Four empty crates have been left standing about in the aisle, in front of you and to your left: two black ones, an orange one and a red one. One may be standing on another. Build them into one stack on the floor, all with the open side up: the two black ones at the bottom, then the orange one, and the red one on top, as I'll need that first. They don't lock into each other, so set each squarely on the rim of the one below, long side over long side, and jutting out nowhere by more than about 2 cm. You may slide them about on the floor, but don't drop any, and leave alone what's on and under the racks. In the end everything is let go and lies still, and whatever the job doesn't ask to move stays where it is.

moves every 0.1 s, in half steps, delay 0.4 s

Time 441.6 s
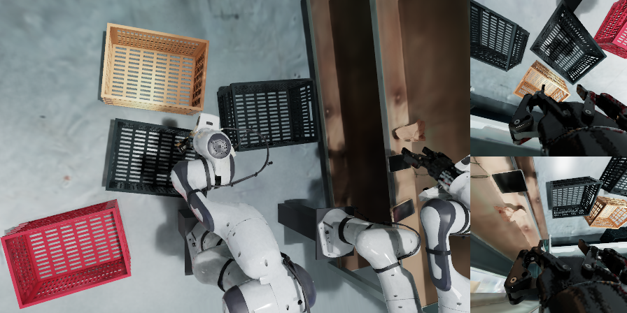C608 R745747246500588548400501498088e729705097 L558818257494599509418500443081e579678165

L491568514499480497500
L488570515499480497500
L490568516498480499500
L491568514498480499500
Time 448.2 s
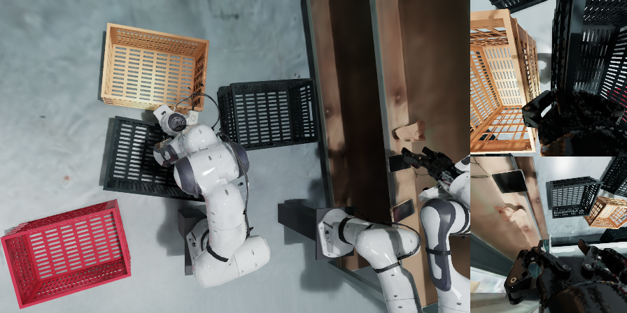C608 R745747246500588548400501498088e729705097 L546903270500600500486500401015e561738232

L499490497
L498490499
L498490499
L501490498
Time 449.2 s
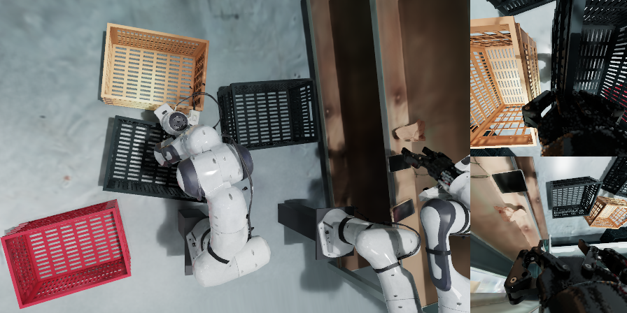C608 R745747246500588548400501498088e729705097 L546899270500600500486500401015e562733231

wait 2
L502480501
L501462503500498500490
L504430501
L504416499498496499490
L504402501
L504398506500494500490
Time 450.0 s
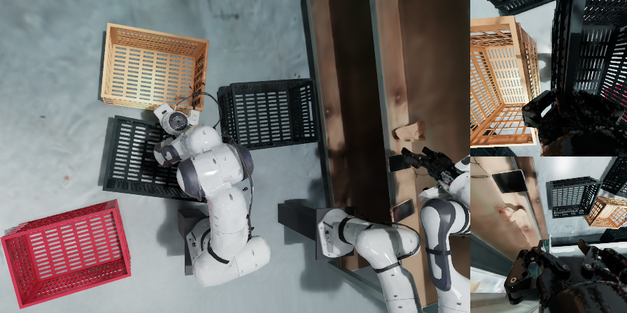C608 R745747246500588548400501498088e729705097 L546896271500600500486500401015e563729230

L507396509
L511398510500494500490
L514400514
L517400519499494502490
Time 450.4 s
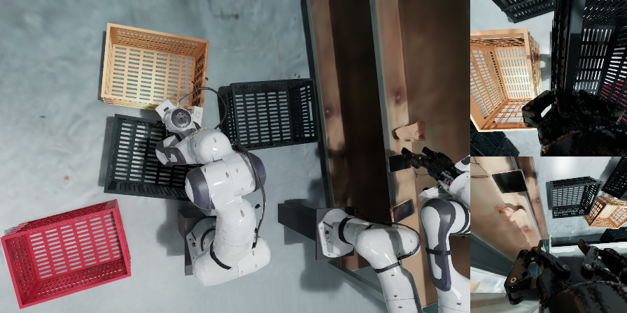C608 R745747246500588548400501498088e729705097 L547877272500600500489500401015e567715223

L524402523
L531406526
L540418531498506499490
L545426535498512499490
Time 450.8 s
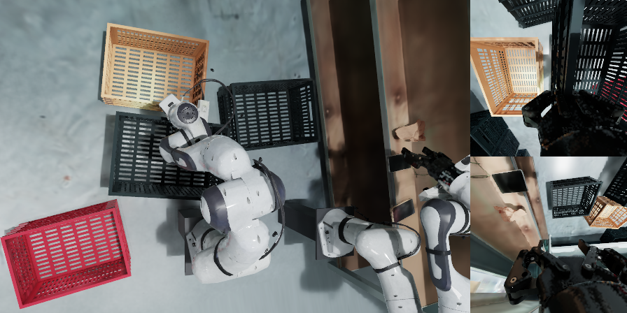C608 R745747246500588548400501498088e729705097 L550855276500600500493500400015e574700212

L548444532500518500490
L549456530499522502490
L551466523499528502490
L553468523499532502490
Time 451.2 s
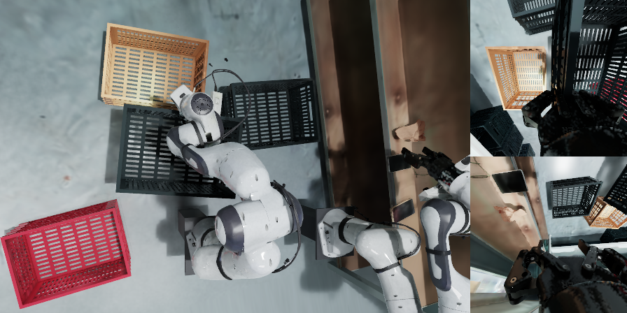C608 R745747246500588548400501498088e729705097 L559838281501600500489500401015e580691202

L556468522502536501490
L557472518500538500490
L557478514498538499490
L556478516500536500490
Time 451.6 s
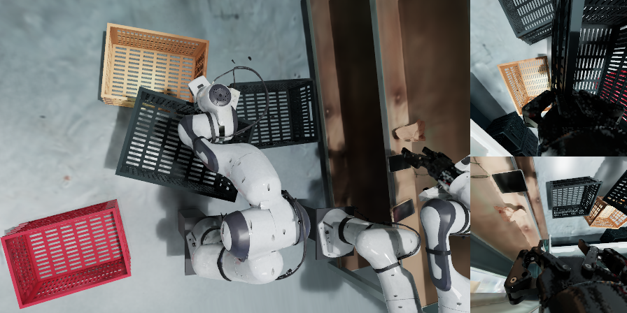C608 R745747246500588548400501498088e729705097 L571830286500600500469500405015e583689198

L555480513502538501490
L553482512502538501490
L552484510499538502490
L552484510499538502490
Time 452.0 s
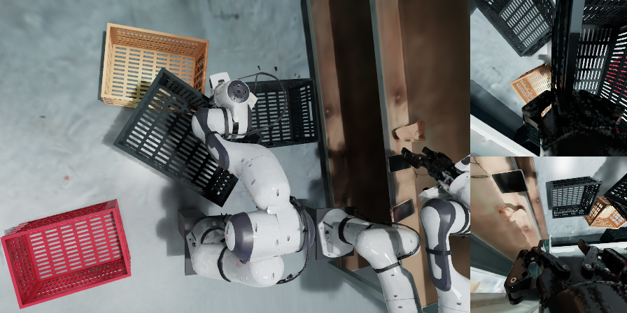C608 R745747246500588548400501498088e729705097 L584826288500600499443500418015e585688196

L557484507500538500490
L557484507502538501490
L556484503502538501490
L559484502502538501490
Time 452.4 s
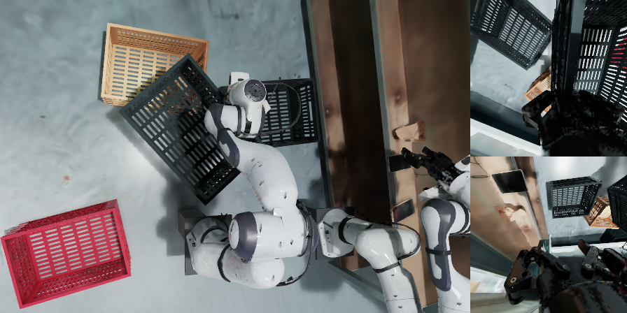C608 R745747246500588548400501498088e729705097 L596823288500600499422499438015e587687195

L562482499500538500490
L563482495500538500490
L562482492502536501490
L561484490504534501490
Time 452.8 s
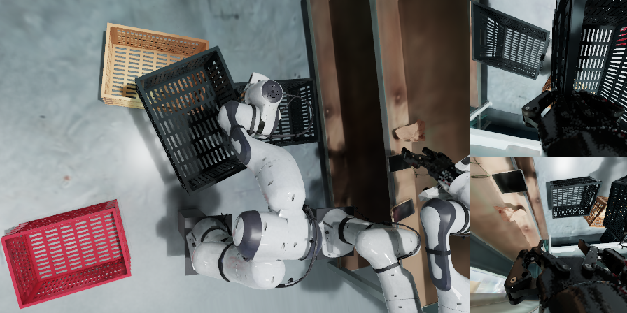C608 R745747246500588548400501498088e729705097 L609821287500600500407500462015e589687194

L560486485502532501490
L564486482502532501490
L562486482502532501490
L562488482504532501490
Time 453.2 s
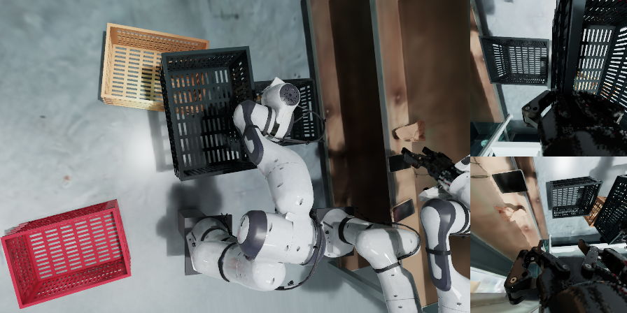C608 R745747246500588548400501498088e729705097 L622819284500600499401500489015e592686192

L561492479502532501490
L561494479503534499490
L561496479503536499490
L562496482504536499490
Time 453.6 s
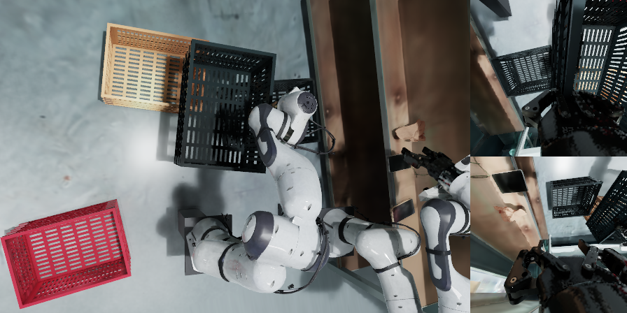C608 R745747246500588548400501498088e729705097 L636818277500600499401500514015e594686190

L561498483504536499490
L562502486504538499490
L562504488503538499490
L561504490503538499490
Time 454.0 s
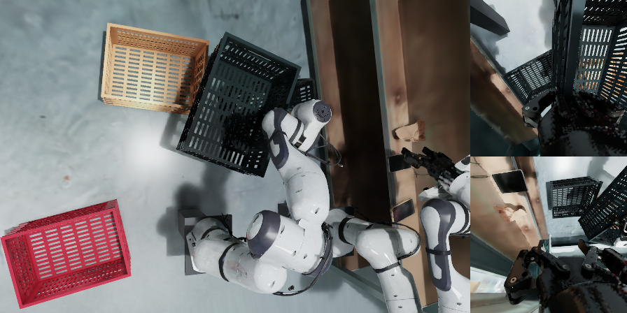C608 R745747246500588548400501498088e729705097 L648818270500600498408500539015e597686189

L561504490503538499490
L559506489504538499490
L559508489505538498490
L560508492503538497490
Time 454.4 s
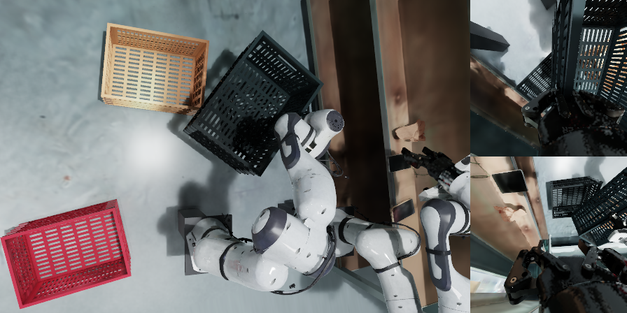C608 R745747246500588548400501498088e729705097 L660820264499600498423501564015e600687190

L560510494503538497490
L560514494503538497490
L560520492503538497490
L560520492503536497490
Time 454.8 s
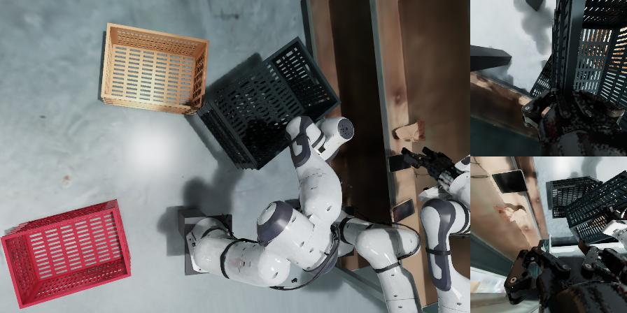C608 R745747246500588548400501498088e729705097 L671823258499600498445501583015e604689192

L542510502505522498490
L533510508506514496490
L524514509503514497490
L532520505503516497490
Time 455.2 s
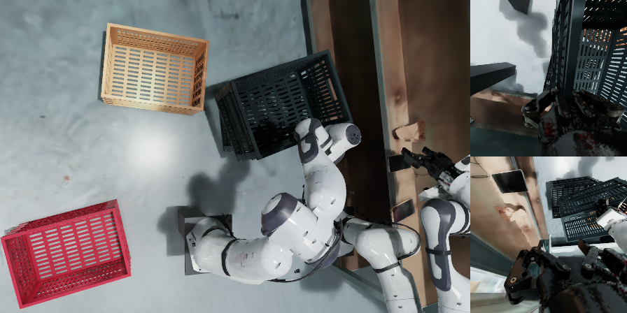C608 R745747246500588548400501498088e729705097 L681829254498600498470502595015e607692195

L537516505504514495490
L529502508506508496490
L517500512504504495490
L512506513
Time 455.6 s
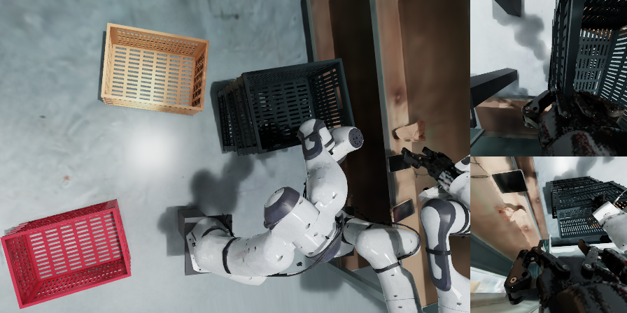C608 R745747246500588548400501498088e729705097 L684833252498600498481502598015e610695198

L515510512503504497490
L519508511504504495490
L521504512504504495490
L519504513504502495490
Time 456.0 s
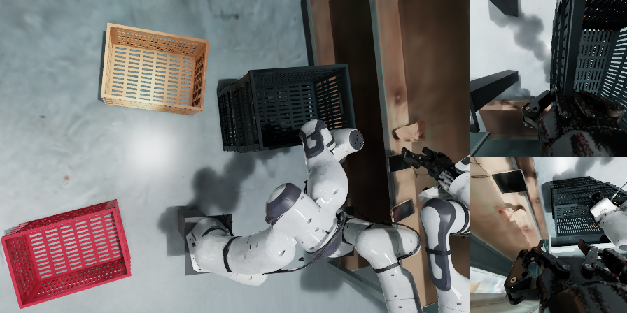C608 R745747246500588548400501498088e729705097 L686835251498600498485502599015e612697200

L515500512
L516494514506500496490
L514490514506500496490
L514490514
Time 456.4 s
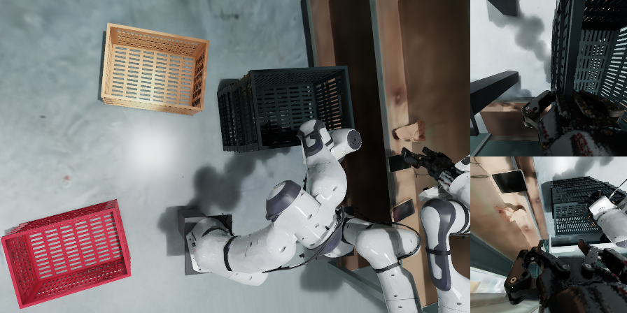C608 R745747246500588548400501498088e729705097 L687838251498600498487502599015e612698201

L513492511
L513492511
L510494508
L503498503
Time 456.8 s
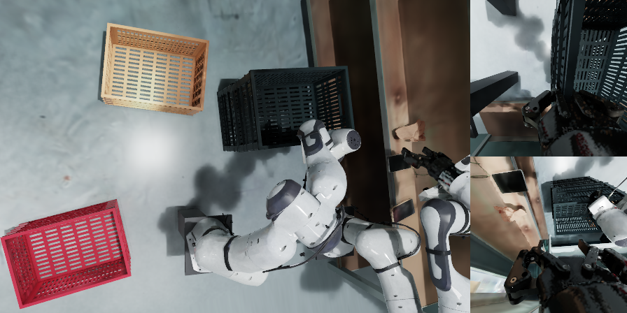C608 R745747246500588548400501498088e729705097 L687839251498600498487501599015e613699202

hold
hold
hold
hold
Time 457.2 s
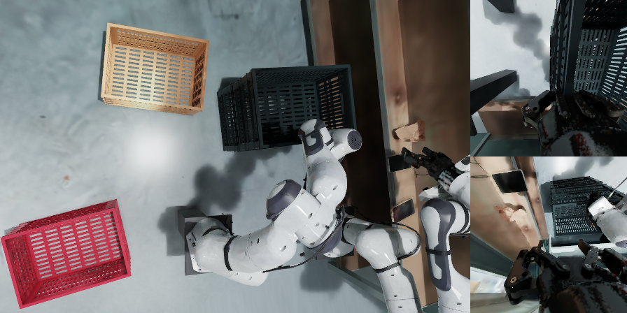C608 R745747246500588548400501498088e729705097 L688838253500600500487500599015e613699202

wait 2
L502504501
L504510499
L504512499
L506514500
L506514502
L503510503
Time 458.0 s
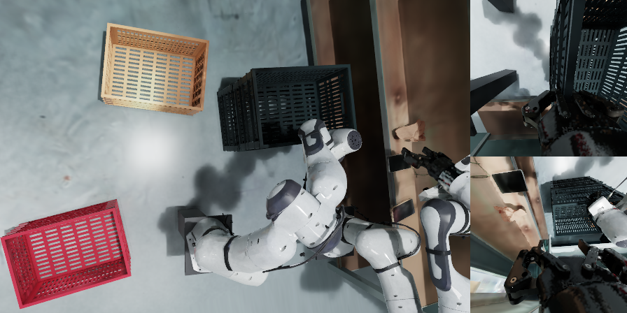C608 R745747246500588548400501498088e729705097 L689838253500600500487500599015e613699202

L502512501
L502514501
L504512501
L504514499
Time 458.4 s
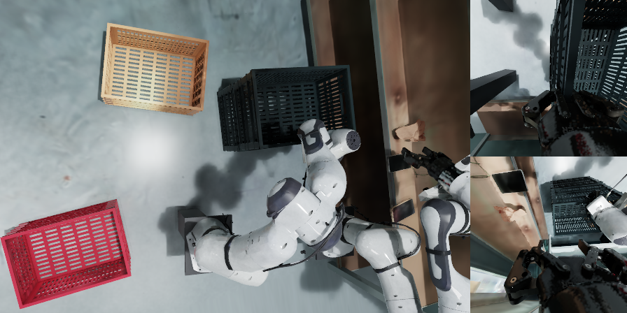C608 R745747246500588548400501498088e729705097 L689841253500600500487500599015e614700203

L503512499
L501512498
L501512496
L503514492
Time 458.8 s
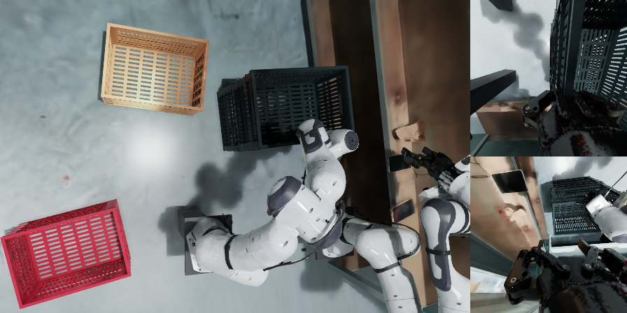C608 R745747246500588548400501498088e729705097 L689843252500600500487500599015e615701204

L503514492
L503516492
L501516492
L501514492
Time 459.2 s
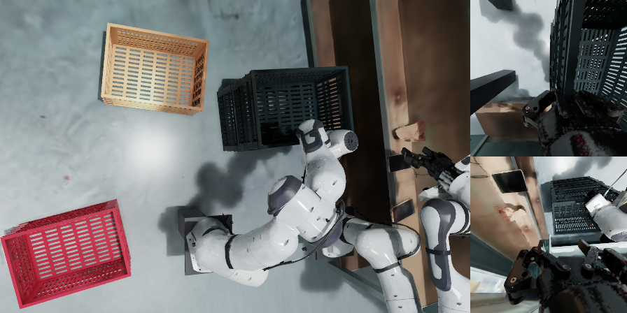C608 R745747246500588548400501498088e729705097 L689844252500600500487500599014e615702204

L500512494
L499510496
L499510496
L499510496
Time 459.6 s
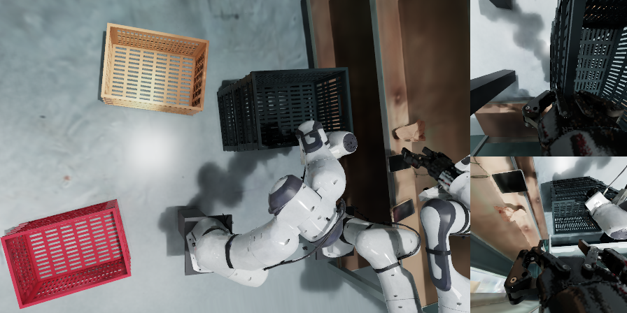C608 R745747246500588548400501498088e729705097 L690846251500600501487499599014e616702205

L499510496
L498508495
L499506497
L498504499
L498504499
L498504499
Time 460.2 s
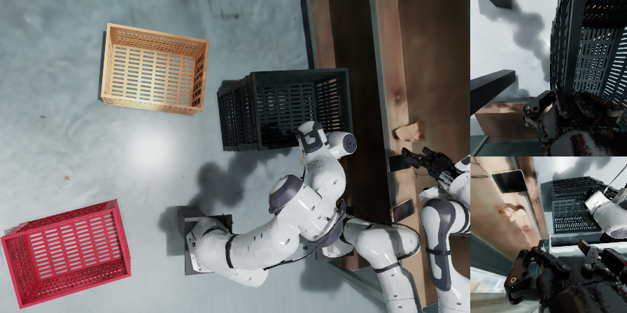C608 R745747246500588548400501498088e729705097 L690846251500600501487499599014e616703205

L498504499
L498504499499500502536
L498502499499500502536
L498502499499500502535
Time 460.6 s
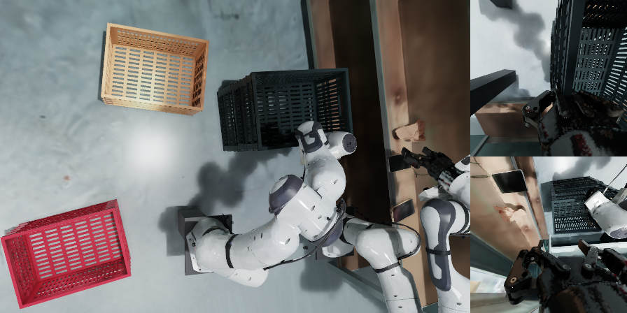C608 R745747246500588548400501498088e729705097 L690846251500600500487500599014e616703205

L501496498500502500527
L501496496500502500518
L499496497500500500510
hold
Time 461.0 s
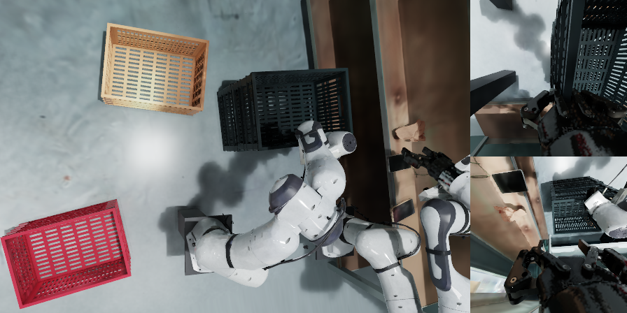C608 R745747246500588548400501498088e729705097 L690847251499600500487500599031e617703205

hold
hold
hold
hold
